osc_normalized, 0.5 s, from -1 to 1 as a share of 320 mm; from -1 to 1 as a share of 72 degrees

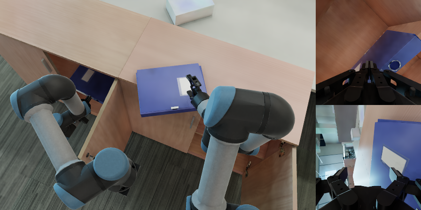R 463 121 117, 64 66 -38, -30 -24 -92, 84. L 376 693 -338, 99 -3 -10, -9 -66 -75, 1. Camera -133 15 1213, 37 16 -91, 39 -92 0

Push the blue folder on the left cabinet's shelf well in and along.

[-0.194, -0.124, -0.080, 0.129, -0.094, 0.047, -0.99, 0.147, -0.151, -0.053, -0.367, 0.074, -0.013, 1.00]
